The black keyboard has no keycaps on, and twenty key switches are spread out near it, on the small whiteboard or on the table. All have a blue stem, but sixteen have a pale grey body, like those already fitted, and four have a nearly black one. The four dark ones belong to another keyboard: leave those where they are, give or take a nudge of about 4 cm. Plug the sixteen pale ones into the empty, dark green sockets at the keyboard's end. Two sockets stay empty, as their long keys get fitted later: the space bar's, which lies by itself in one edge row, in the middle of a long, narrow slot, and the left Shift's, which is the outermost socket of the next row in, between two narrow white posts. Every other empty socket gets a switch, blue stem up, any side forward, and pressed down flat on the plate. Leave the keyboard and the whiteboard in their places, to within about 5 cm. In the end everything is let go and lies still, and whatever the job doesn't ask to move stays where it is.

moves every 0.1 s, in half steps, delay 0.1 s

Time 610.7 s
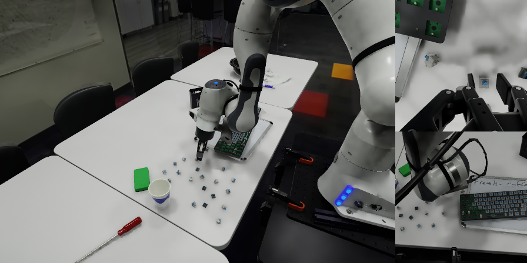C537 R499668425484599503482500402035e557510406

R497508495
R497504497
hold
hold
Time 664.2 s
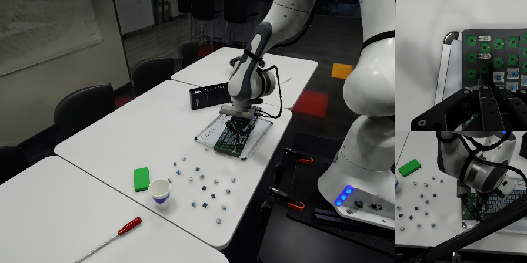C537 R542662441497597476410508543002e582499413

R487502496
R489502496
R492500498
R495500496
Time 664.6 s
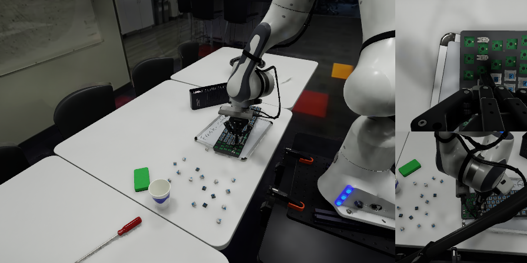C537 R541662441497597477410508542002e582500413

R497500497
R499502497
R500504500
R502504501
R502506501
R502504501
hold
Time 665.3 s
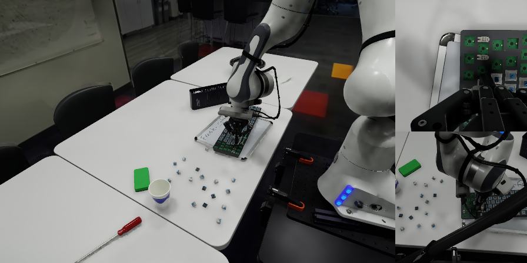C537 R541663441497597477410508543002e582500413

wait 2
R504502495499500502498
R507500492
R510500488498500508498
R513500485496500511498
R514502483493500517498
R516502482492498518498
R514502483491498520498
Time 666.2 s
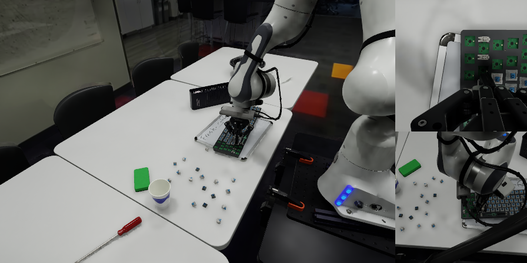C537 R541663441493597476410504543002e585501415

R512502483491498520498
R509502486492500518498
R506502487493500515498
R504502487494500511498
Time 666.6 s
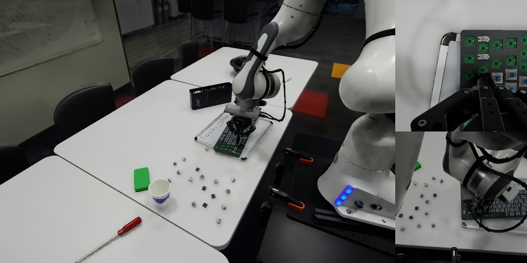C537 R542663441486595473409499543002e591502417

R504502487496500507498
R504502487496500507498
R504502487496500505498
R504502487496498505498
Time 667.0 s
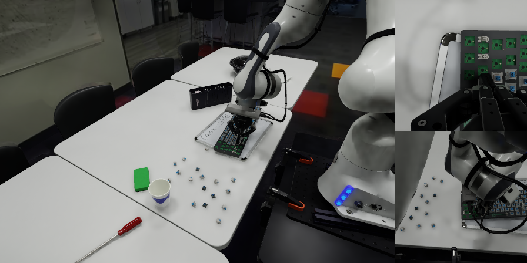C537 R542663441485595473410498543002e593502418

R504502487496498505498
R504502487496498505498
R504502487496500505498
R502498492496500505514
R503494497496500505509
R504476495496500505508
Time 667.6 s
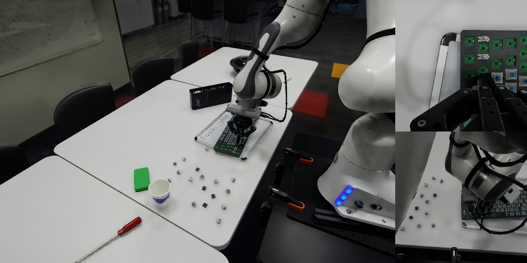C537 R543663441485595472409498542013e593502418

R502456494
R493438487499502502500
R488420477500504500500
R473424454500510494523
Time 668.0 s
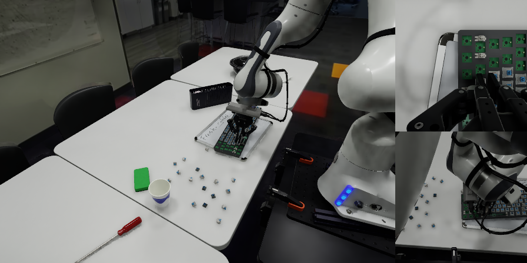C537 R541660441482595473410495544012e594500417

R458434432501518490522
R467452437501516490520
R458464432503516490511
R454472433507518492500
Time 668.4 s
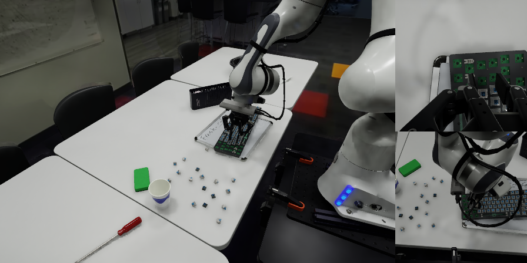C537 R534655434483595474413498549034e590496412

R450478432507520492500
R445478428507520492500
R445478428507522492500
R450478434507522492500
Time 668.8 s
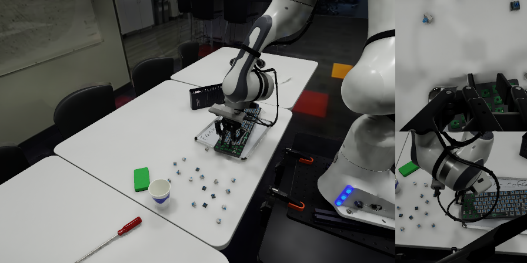C537 R524655423484596477418500557034e582495408

R451486436509522492500
R452494439509522490500
R452500439509522492500
R450510440509522492500
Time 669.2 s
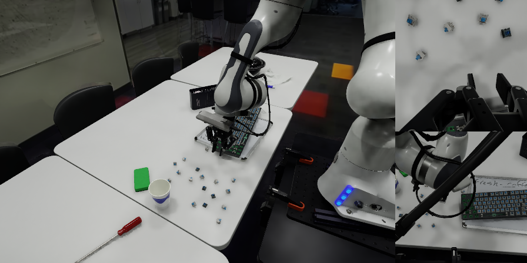C537 R515655413485597481424501565034e572495403

R448522440508522494500
R460522454506518494500
R465530464506516495500
R466530475505516497500
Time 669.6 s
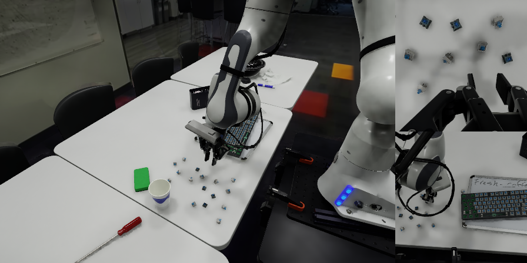C537 R508659404487598485429501570034e562497397

R469528484503514497500
R474530488503512499500
R477528493503510499500
R482520496502508501500
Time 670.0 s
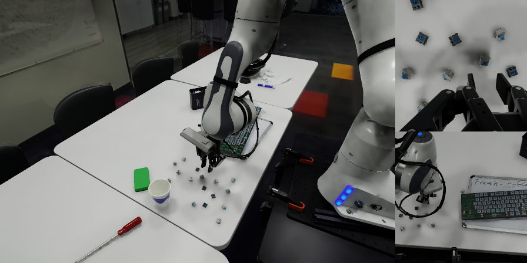C537 R505664401487598487432501574034e556500396

R487518500502506501500
R489516503
R492516506
R492516504
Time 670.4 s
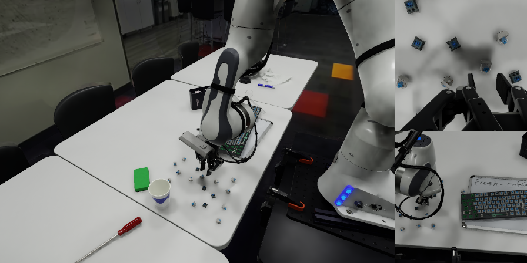C537 R505667401487598488433501575034e553503396

R491514503
R491510503
R491508503
R491502503
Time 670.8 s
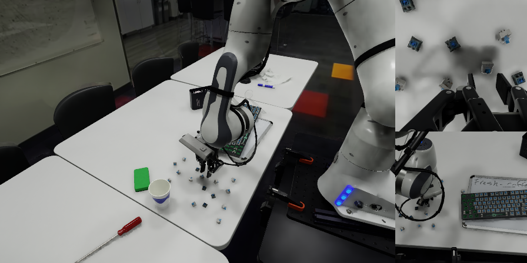C537 R505669401487598488434501575034e552506397

R492498504
R493496502
R493494502
R493494502
R493494502
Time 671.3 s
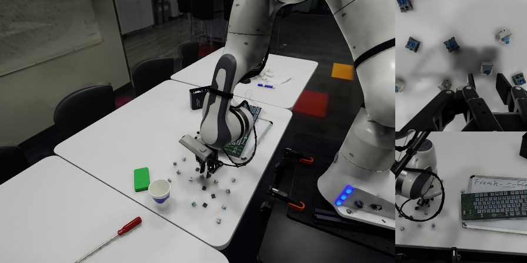C537 R504670401487598488434500575034e552506397

R496494501
R497496501
R500496500
R502496501
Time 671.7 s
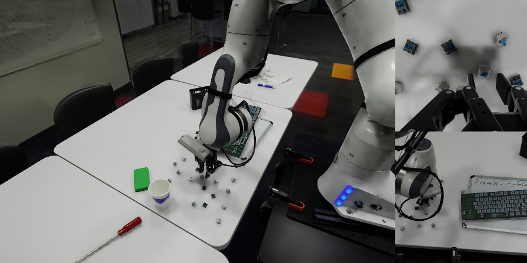C537 R503670401487598489434500575034e551506397

R502496501
R502496501
R502496501
R502496501
R503496499
hold
R503498499
R505500497
R505500497
R505500497
R503500497
hold
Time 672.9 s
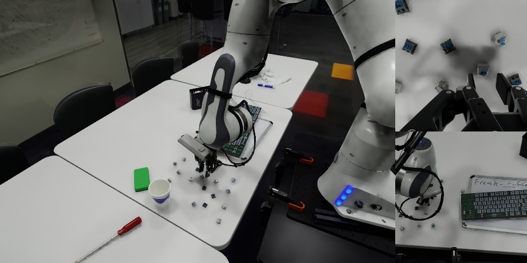C537 R504670401487598489434500575034e551506397

hold
hold
hold
R500500500500500500472
R498502499498500499472
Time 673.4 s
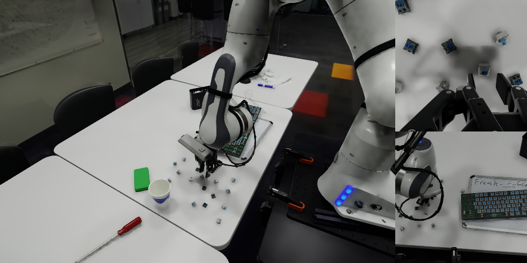C537 R504669401487598489434500575032e552506397

R498502499498500499475
R498500499498500499485
R498502499498500499494
hold
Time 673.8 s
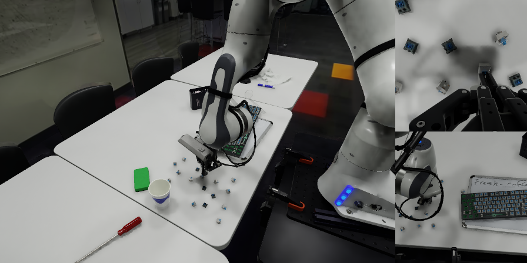C537 R504670401487598489434500575007e552506397

hold
hold
hold
R497500501
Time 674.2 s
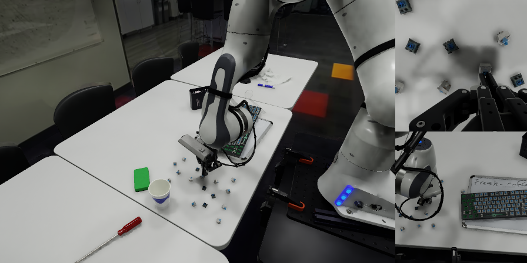C537 R504670401487598488434501575007e552506397

hold
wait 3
R497500497500500500494
R499500497500500500494
R498500499500500500495
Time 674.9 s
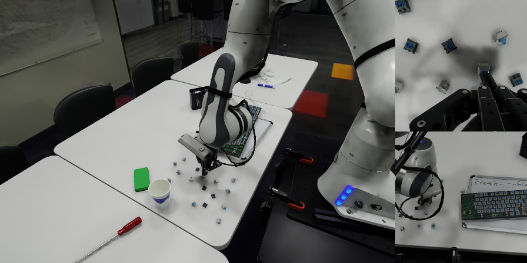C537 R504670401487598488434501576002e552506397

hold
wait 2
R500460500
R500418500
R506396508505496497498
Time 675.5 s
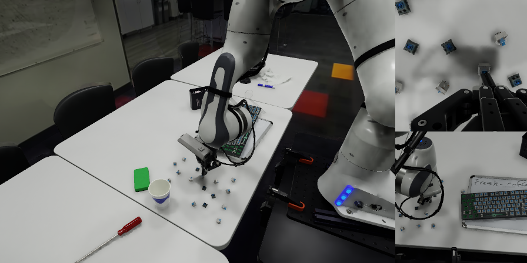C537 R503667401487598488434501576002e553503395

R517384514510494495498
R540410533521486488498
R555440551529480480498
R563468566533476477498
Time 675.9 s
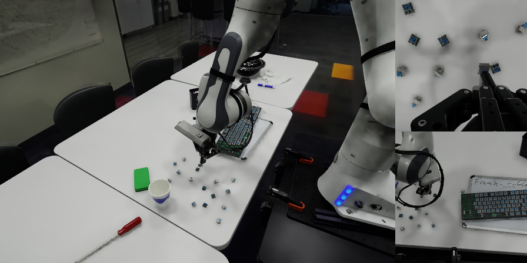C537 R504654407491599493431499572002e556494386

R563484574533476475498
R554494567527480479498
R554496574526480479498
R553500578526478479498
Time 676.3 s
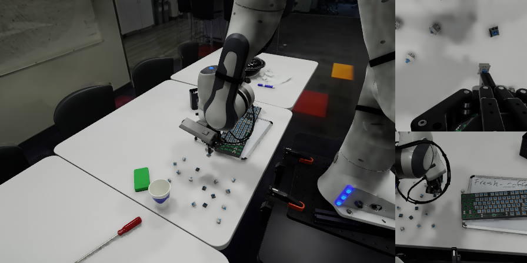C537 R512652417503600507424497565002e553491376

R548504574523480480498
R547506578524478478498
R547508584524476476498
R538506579524478478498
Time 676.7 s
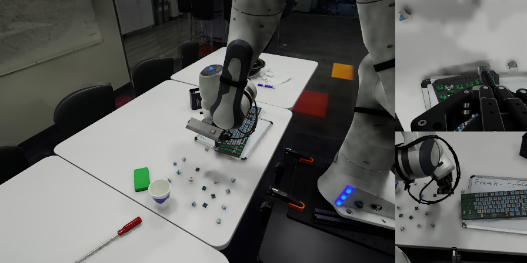C537 R520651427512598517418500557002e550493371

R534510580524478476498
R527512574524480478498
R521514567521480479498
R517516560519482481498
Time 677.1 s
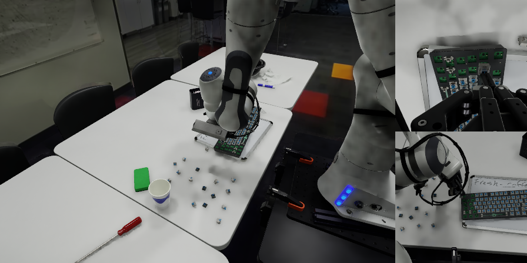C537 R526652436520594527414503551002e544497366

R511518552516484484498
R508516547515486486498
R506514542514488490498
R500508534511490493498
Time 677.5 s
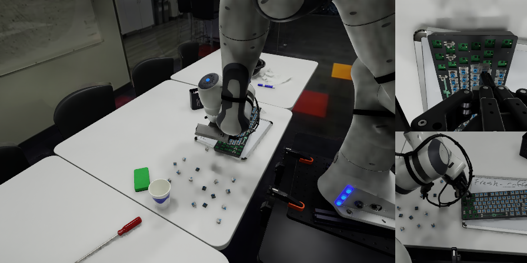C537 R529655441525591533412507547002e540502364

R497508530510490495498
R493508527508490496498
R495510528508490496498
R494508525508490496498
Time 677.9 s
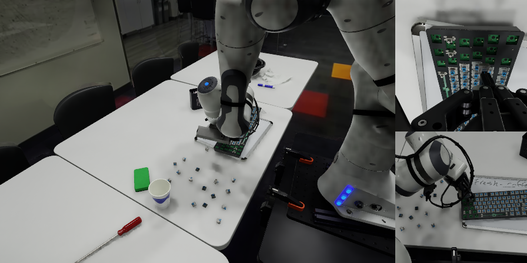C537 R530656442527590534412508547002e537505363

R493508523507490498498
R491508520507492498498
R490506518506492500498
R488502517506492500498
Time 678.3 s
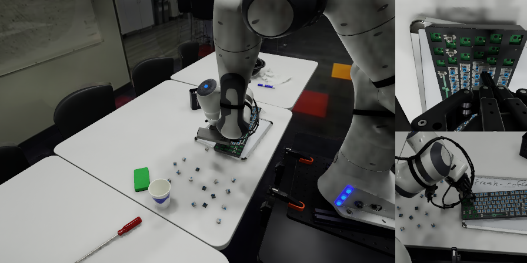C537 R531658443528589535412509546002e536507363

R487500515506492502498
R487500515504492501498
R487498515504492501498
R489500513504492501498
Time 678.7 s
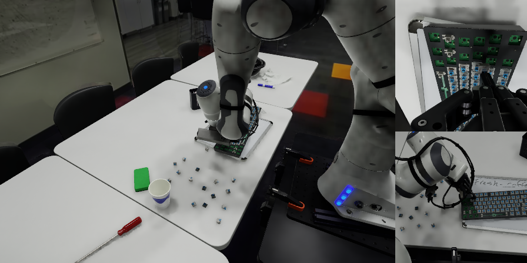C537 R530658444528589536411509545002e536507363

R494500511504494501498
R498500506
hold
hold
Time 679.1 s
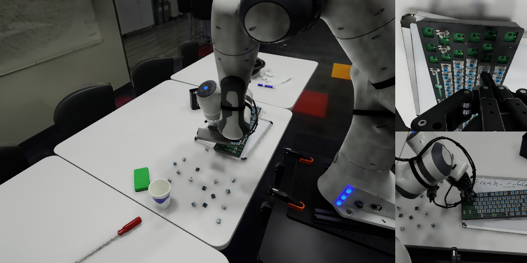C537 R529658445526588539410508543002e535508362

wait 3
R499502497
R497506497
R497508497
R497512497
R497514497
R497514497
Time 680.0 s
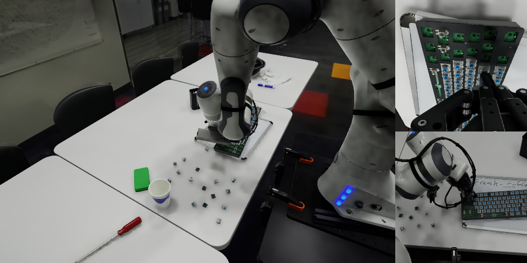C537 R529658446526588539410508543002e535509362

R495516494
R495516494
R494516494
R495516494
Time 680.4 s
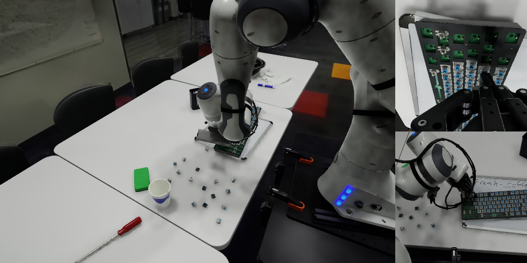C537 R529659446526588539410508543002e534510362

R495516494
R495514494
R495514494
R495512494
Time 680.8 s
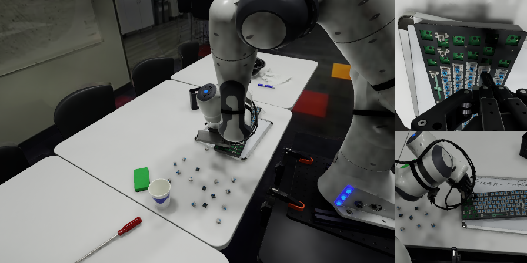C537 R529660446526588540410508542002e534511362

R495510494
R495510494
R495510496
R495510496
R495510496
R495510496
R498506499
R500504500
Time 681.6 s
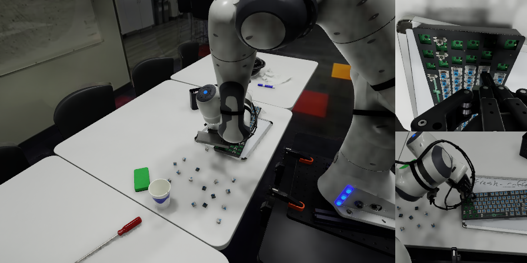C537 R529661445526588539410508542002e534511362

R501504498
R501504498
R497502497
R492502493
R490502493
R486502491
R488502492
R492502491
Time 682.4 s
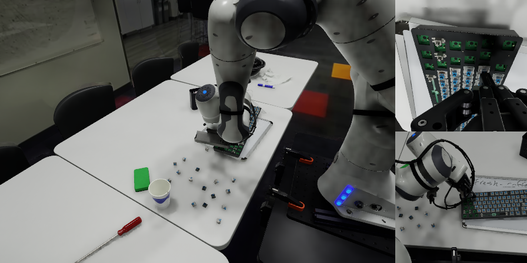C537 R527661445525589539410507542002e534511362

R496500492
R499500496
R503500499
R504500499
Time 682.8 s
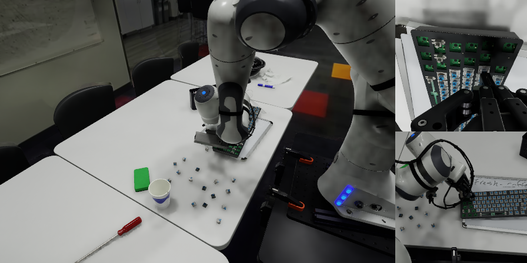C537 R526661445525589539410507542002e533511362

R506502500
R508502500
R508502500
R508502500
R508502500
R508502500
R508502500
R508502500
R508502500
R506502500
R508502496498502499498
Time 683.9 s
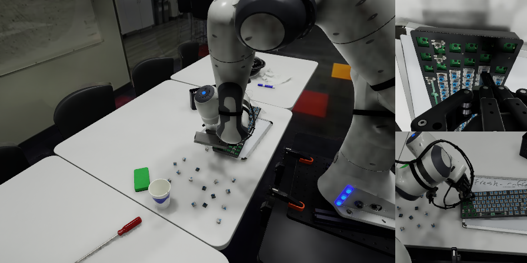C537 R526662445525589539410507543002e533511363

R511502493497500501498
R514504490496500505498
R519504485495500509498
R519504485495500509498
R521504486492498512498
